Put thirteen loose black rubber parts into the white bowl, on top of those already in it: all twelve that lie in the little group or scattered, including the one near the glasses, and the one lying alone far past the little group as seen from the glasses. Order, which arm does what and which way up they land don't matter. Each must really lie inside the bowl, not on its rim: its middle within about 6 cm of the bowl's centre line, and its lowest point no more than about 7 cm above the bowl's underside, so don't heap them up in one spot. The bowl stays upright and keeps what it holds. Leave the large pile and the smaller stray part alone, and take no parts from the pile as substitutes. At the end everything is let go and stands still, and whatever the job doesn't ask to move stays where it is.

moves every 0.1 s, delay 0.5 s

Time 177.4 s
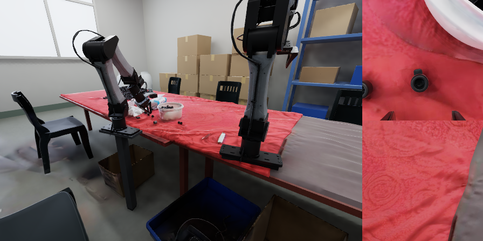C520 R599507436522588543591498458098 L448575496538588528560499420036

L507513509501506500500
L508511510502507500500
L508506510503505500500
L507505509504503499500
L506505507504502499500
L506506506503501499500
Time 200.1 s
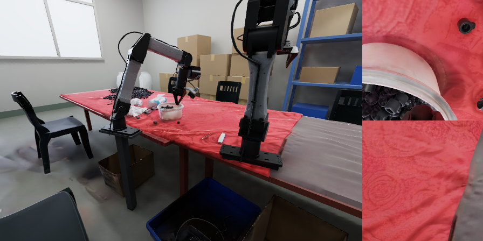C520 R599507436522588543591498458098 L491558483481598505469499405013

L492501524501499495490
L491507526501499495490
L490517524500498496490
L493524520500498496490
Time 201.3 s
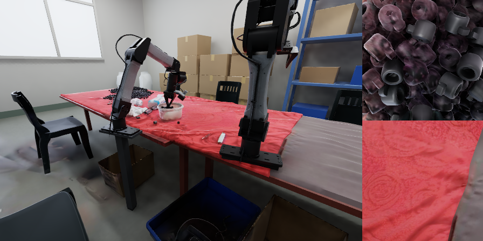C520 R599507436522588543591498458098 L478568503483599503477498403014

L503499498
L503490496500499498500
L502480493500497498500
L503473486502490495500
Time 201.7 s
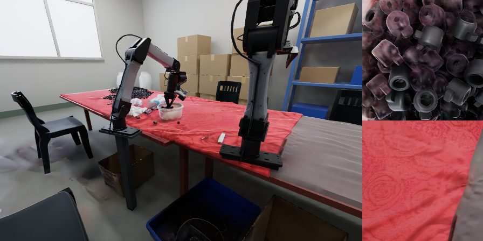C520 R599507436522588543591498458098 L479568504485599504476500403023

L503466481505484491500
L506464474507479488514
L506467469507476486514
L508476468507474486508
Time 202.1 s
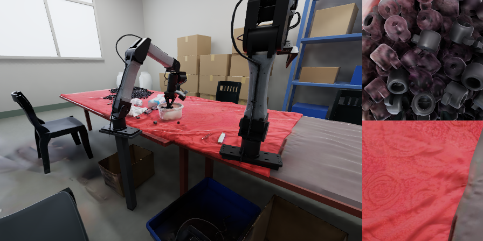C520 R599507436522588543591498458098 L480568503485599502476498403023

L509482468507473486500
L511486469507473485500
L512487470508472484500
L513490472508471484500
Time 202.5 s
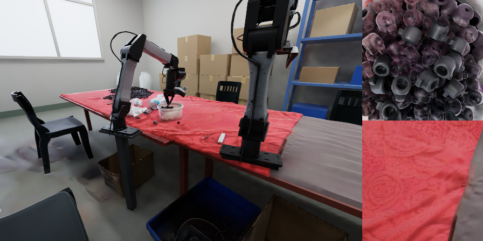C520 R599507436522588543591498458098 L480561496493600504491503400036

L514492473509471483500
L515495475509471483500
L515497477509470483500
L516501481510469483500
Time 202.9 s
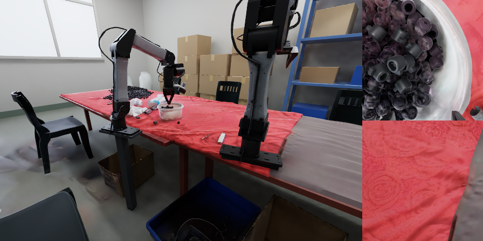C520 R599507436522588543591498458098 L481558484501600508514508401036

L517504484510469483500
L518509489511469483500
L519511493511468482500
L517503502510475484500
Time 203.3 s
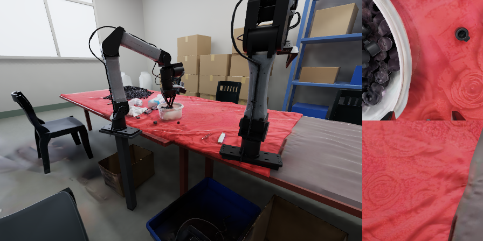C520 R599507436522588543591498458098 L483559471510599513536508407036

L517503508510476484500
L518503512509478484500
L515507511509479486500
L513504509508485489500
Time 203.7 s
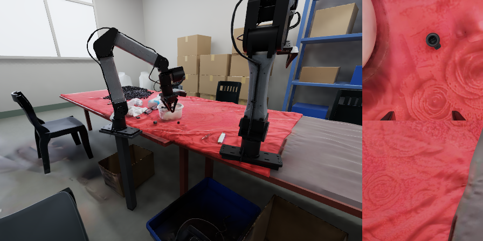C520 R599507436522588543591498458098 L485566463514597521557510419036

L513502511508487490500
L512500512507488490500
L510501512507489491500
L508502511507489492500
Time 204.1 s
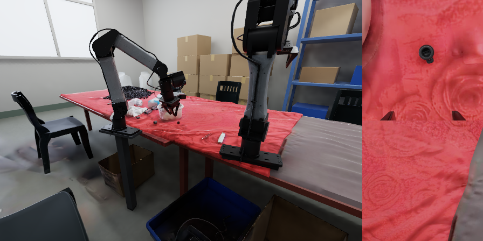C520 R599507436522588543591498458098 L488570462519594529572507431036

L509501511507490492500
L509501511507490492500
L508500511507491493500
L507498509506493494500
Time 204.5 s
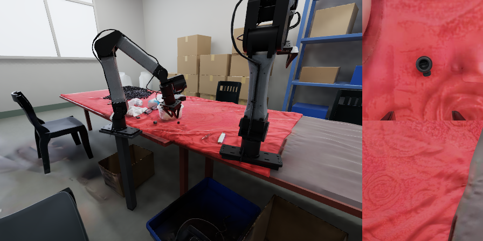C520 R599507436522588543591498458098 L490573463521592533579504439036

L506495508506495495500
L506494507505496495500
L504494507505497496500
L503494506505497497500
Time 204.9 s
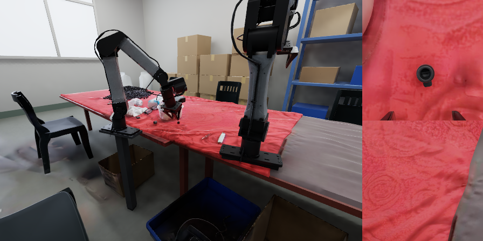C520 R599507436522588543591498458098 L490576465521591536583503444036

L503494506505497497500
L503494505504498497500
L502495504503498498500
L501496503
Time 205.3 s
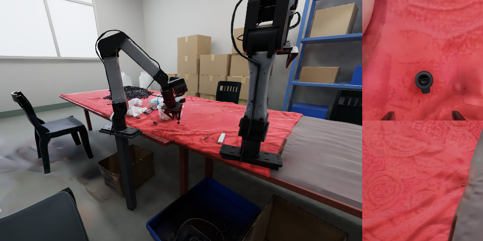C520 R599507436522588543591498458098 L491576465522590537584501446036

L501497501
L501497500
L501498500
L501498500
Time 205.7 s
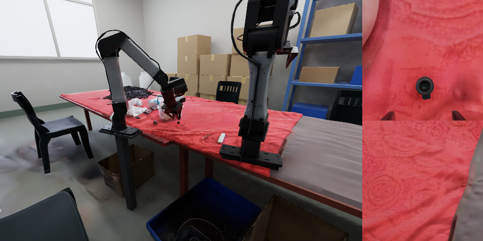C520 R599507436522588543591498458098 L492576466523588541585502448036

L501498500
L501498500
hold
hold
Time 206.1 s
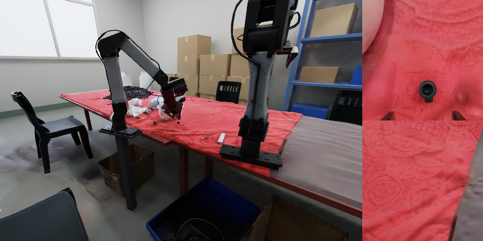C520 R599507436522588543591498458098 L492575467523588542586502449036

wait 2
L502506503
L504512505
L505516506
L503518506499500501500
L500518505
L500517504
L500517503
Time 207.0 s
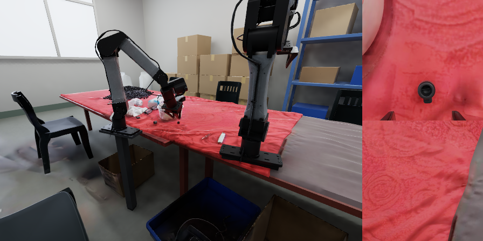C520 R599507436522588543591498458098 L493575467524587542586501449036

L500518503
L500518503
L499516501
L498513500499501502491
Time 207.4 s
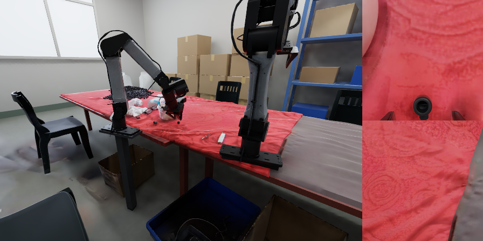C520 R599507436522588543591498458098 L494578469525587543586500450036

L497511499498501502491
L497511498498501502495
L496511498498501503500
L496511498498501503500
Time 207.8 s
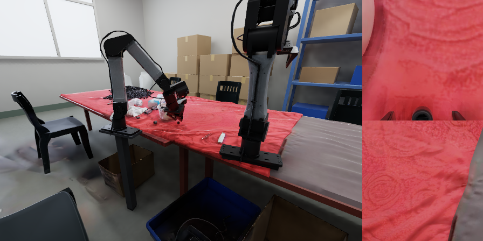C520 R599507436522588543591498458098 L495580470525587543586500450036

L496509498498501503500
L497506499499500501473
L499503500500500500473
L500501501500500500488
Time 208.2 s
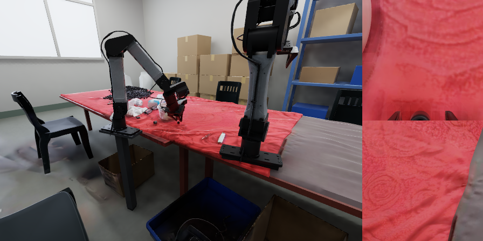C520 R599507436522588543591498458098 L495581471525587543586500450028

L500501501500500500488
L500501501500500500488
hold
L499489499
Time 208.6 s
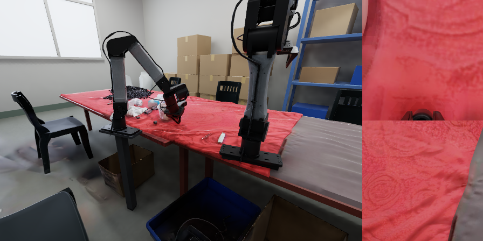C520 R599507436522588543591498458098 L494583470524588542586501449013

L497478497499500501490
L495463497498500501490
L496450498497500501490
L496443499496500501490
L494457498496501502490
L485463501496501505490
L480465506495502506490
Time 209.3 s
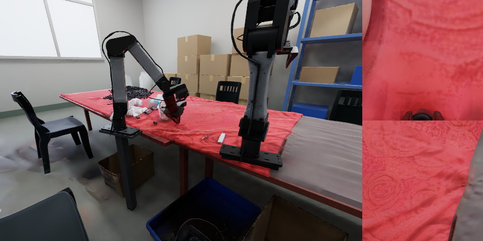C520 R599507436522588543591498458098 L492581469521589541586503449013

L480456511495502505490
L487461507496502502490
L485468512496503503490
L480476518495504504490
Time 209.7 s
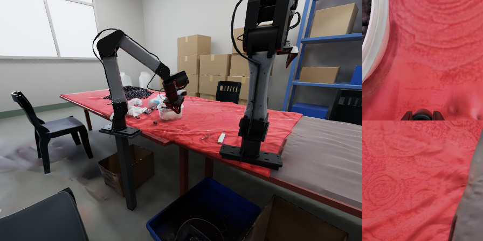C520 R599507436522588543591498458098 L493567470523590538586500449013

L476475528495503504490
L485477519497504502490
L488483519496506502490
L487491522496507502490
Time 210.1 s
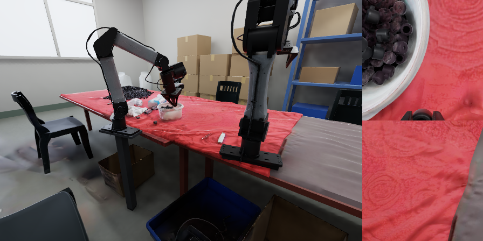C520 R599507436522588543591498458098 L489557475520592535586500450013

L483495532495505502490
L488495524496505502490
L492501521496506501490
L494507522496507501490
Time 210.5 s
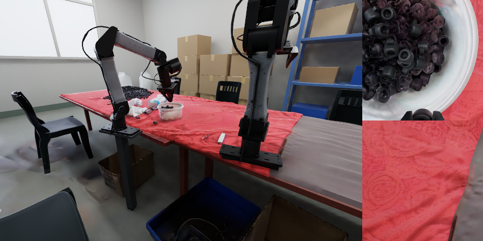C520 R599507436522588543591498458098 L482553485516594531587501450013

L492512527496506501490
L494518526497504500490
L500521521499505499490
L506517513500505498490
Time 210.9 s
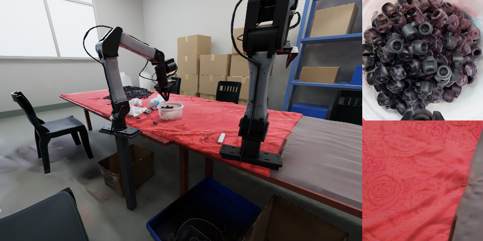C520 R599507436522588543591498458098 L476555495513596526587502450013

L506515506501504498490
R495509495499500500460 L505508501501503498514
R491517489499500501460 L504501500501502498510
R485527482498501501460 L503492500501501498510
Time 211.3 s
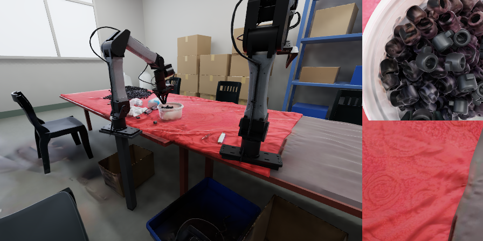C520 R599507436522588543591498458098 L471563503509598520586502449013

R483528479499501501477 L501486499
R482529479500501500486 L500480498
R489519488 L501479498
R489520489500501499500 L494471495503498497500
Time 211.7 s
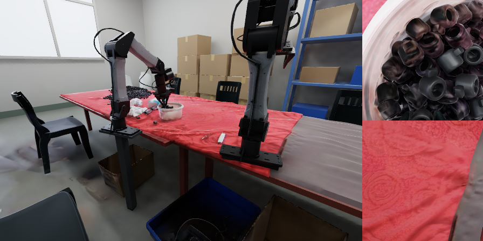C520 R598510434520589541591498458059 L472568504511597520584502446024

R488522488500502500500 L486464491505496496500
R483531482 L479459487506494496500
R488521486 L482469487503495497500
R489520487500502500500 L477481482502495498500
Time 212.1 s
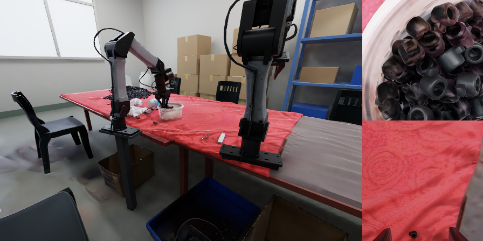C520 R591520426518590539591500458037 L471567504510598519584502446024

R489523487499502500500 L470489479501494499500
R484533481498501501500 L463489475502493499500
R488524485 L475486482503494498500
R488522486499502500500 L476487483504495498500
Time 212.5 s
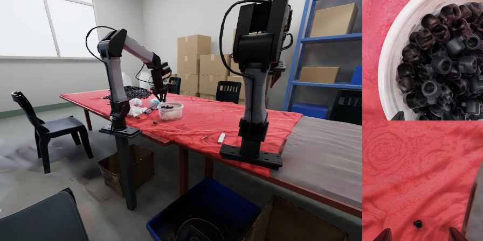C520 R586528421517591537590500457037 L467557502514596526586501449024

R488525486498502500500 L472491481503495499500
R485532482497502501500 L466492479503494499500
R489526484497502501500 L474491483503496499500
R492521488 L479491485503497499540
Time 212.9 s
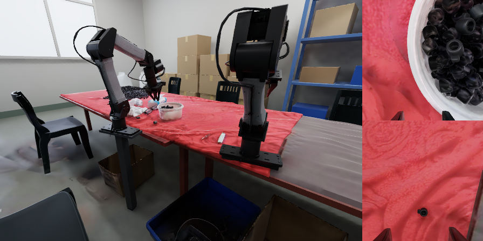C520 R582536415516592536590501457037 L458554497514595529589501455024

R494518491499502500500 L483493486502498499540
R494520492 L483493485501498499540
R495517493 L486492487501499499533
R497513495499502500500 L489494488501500499523
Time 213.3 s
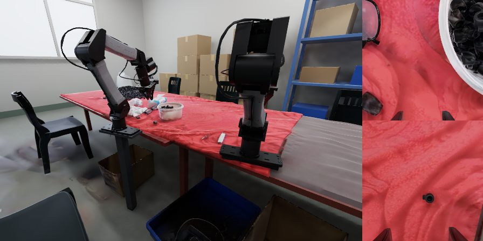C520 R577545410516592535590501457037 L448552492513593533592501461024

R498511496 L491496489500500499507
R499510496 L493496489
R498510496 L494495490
R498510496 L494495490501501499500
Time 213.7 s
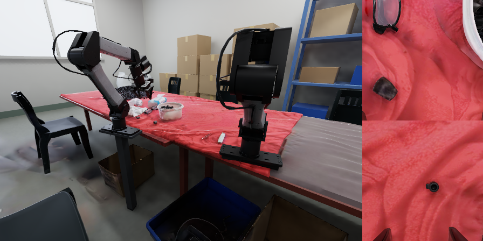C520 R574550408515593534590501456037 L443550490512592537594502465090

R498510496 L494495490
R499507497 L496496491
R500504498 L499497493
R501502499 L501498495
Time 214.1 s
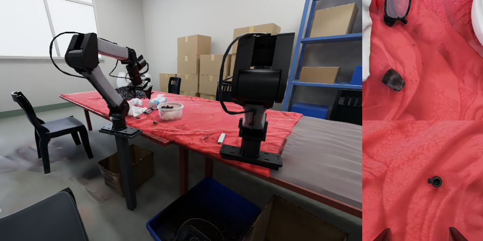C520 R573553406515593533589502455037 L440550488512592537594502466096

R501502499 L501498495
R501503499 L501497495
R501502499 L501497495
L501497496
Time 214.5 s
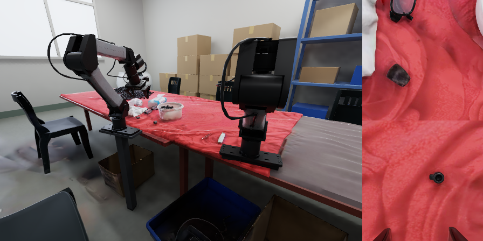C520 R573555406515593533589502455037 L438549487512592538594502466096

L501498498
L501498499
hold
L501498501
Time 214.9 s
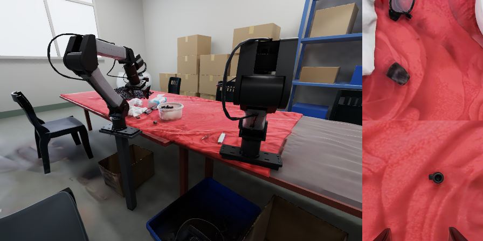C520 R573555405516593533589501455037 L438549486512592538594502466096

L501498501
L501498501
L501498501
L500498502
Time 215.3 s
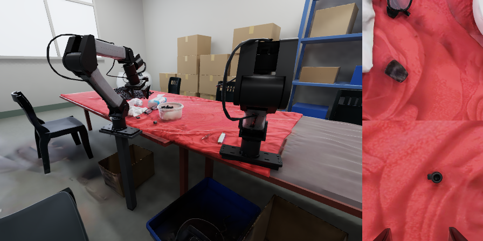C520 R573555405516593533589501454037 L438549486513592537594501465096

L500498502
L500498502
L501498501
L501499501
L500498501
L500499501
L500499501
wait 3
R502506501499500500504
R504511501
R509522501
R512526502
R512525503
R509519507503496500500
R507514510504496499500
R505512510503496500500
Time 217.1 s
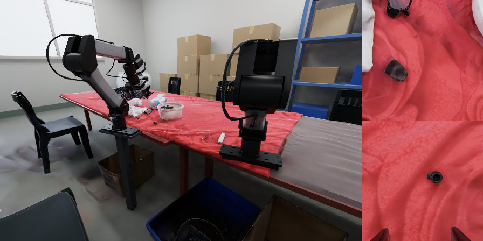C520 R574559405517594531588500453040 L438549486513592537594501465096

R504510509502496500500
R504508507502497500500
R503508506
R503508505
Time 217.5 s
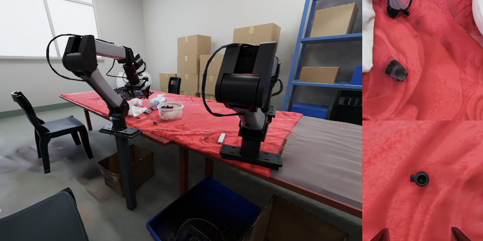C520 R578567404517594530587500451040 L438549486513592538594501465096

R502508505
R502507504
R501504504
R500501503
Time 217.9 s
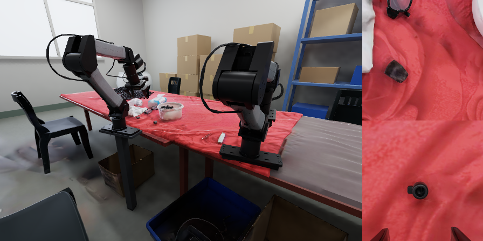C520 R579571406517593532588499453040 L438549486513592538594501465096

R499500502
hold
hold
hold
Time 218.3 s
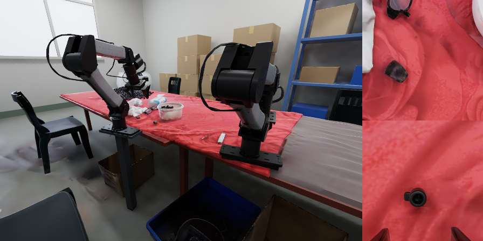C520 R580573406518593532588499453040 L438549486513592538594501465096

hold
hold
hold
hold
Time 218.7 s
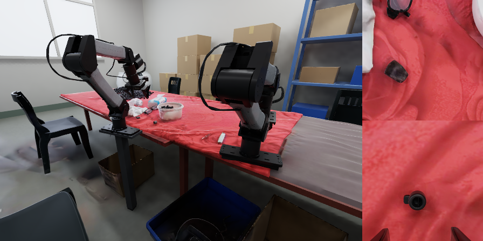C520 R580573407517593533589500454040 L438549486513592538594501465096

hold
R501507504
R501513507
R501517509500499500500
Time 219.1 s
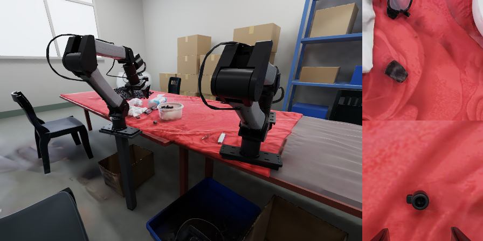C520 R579573407516593533589500455040 L438549486513592538594501465096

R501513509
R504508509
R505506508502501498500
R505508506
R504509505
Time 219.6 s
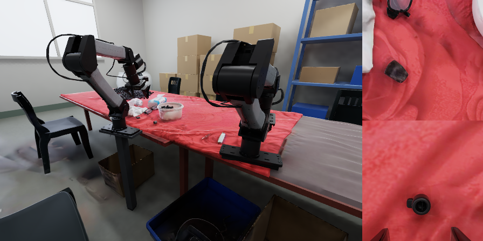C520 R579577407514594532590501456040 L438549486513592538594501465096

R504508505
R503506505
R503503504501501498491
R502502502501501498491
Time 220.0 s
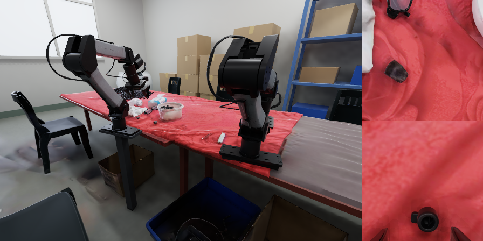C520 R580579410514593533590502456040 L438549486513592538594501465096

R502501501500501499494
hold
hold
hold
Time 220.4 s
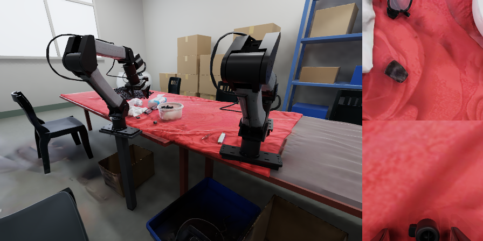C520 R580582411514593533590502456037 L438549486513592538594501465096

R501500500500501499468
R500501500500501499468
R500501500500501499482
R500501499500500499482
